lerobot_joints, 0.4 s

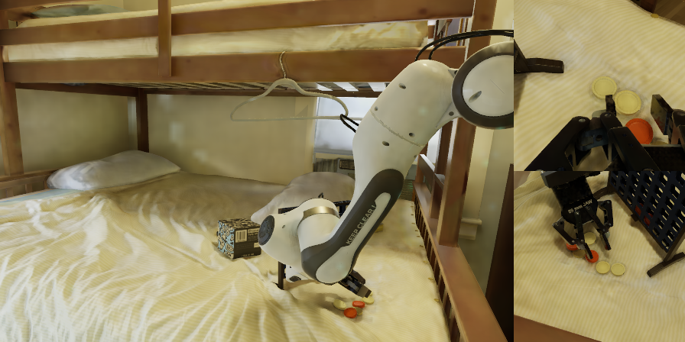R joints 9 45 -4 -102 -48 108 -32, 538 -133 119, -28 -76 -58, -94 34 1, 41. Camera 189 596 572, 71 -68 -19, -69 -72 4
{"j1.pos": 8.6, "j2.pos": 45.0, "j3.pos": -4.2, "j4.pos": -101.9, "j5.pos": -48.2, "j6.pos": 107.9, "j7.pos": -32.4, "grip.pos": 46}

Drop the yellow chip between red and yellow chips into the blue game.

{"j1.pos": 7.8, "j2.pos": 45.7, "j3.pos": -5.4, "j4.pos": -103.9, "j5.pos": -49.2, "j6.pos": 111.8, "j7.pos": -30.7, "grip.pos": 46}
